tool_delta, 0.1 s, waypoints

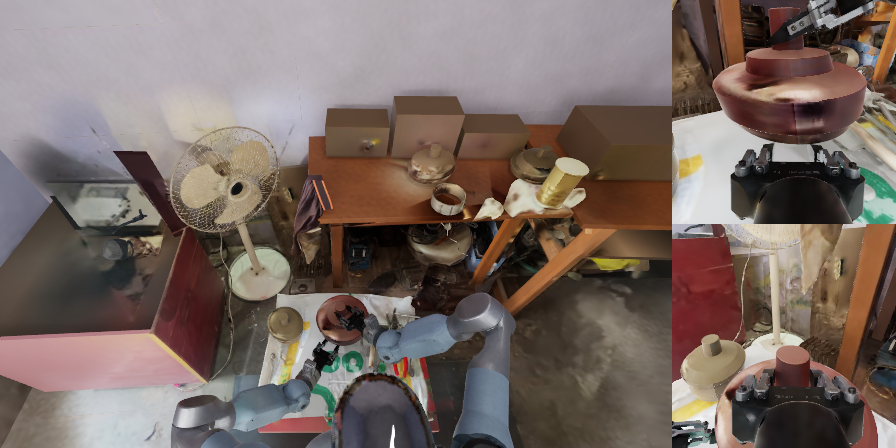R -2 1196 623, -58 44 68, 76 -1 65, 45. L -26 1321 547, 43 40 81, 88 0 -47, 44. Camera 1379, -1 74 68, 100 1 0

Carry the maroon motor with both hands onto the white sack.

R496485504503502500455 L517496510500506499499
